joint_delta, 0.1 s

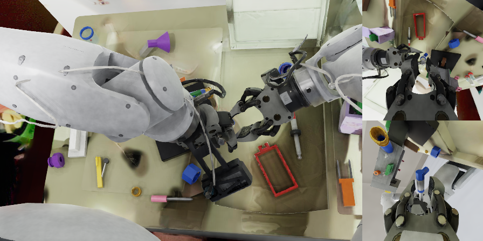R joints 5 -61 -60 -64 109 5 74, 341 -111 124, -37 85 -37, -70 -52 -50, 33. L joints -16 -84 23 -103 50 -38 -34, 298 -100 186, 9 -29 -95, -42 85 -30, 13. Camera 105 -205 847, 31 25 -92, 11 -97 -23

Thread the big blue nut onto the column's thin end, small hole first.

R490510529491480510487501 L500500500500500500500487
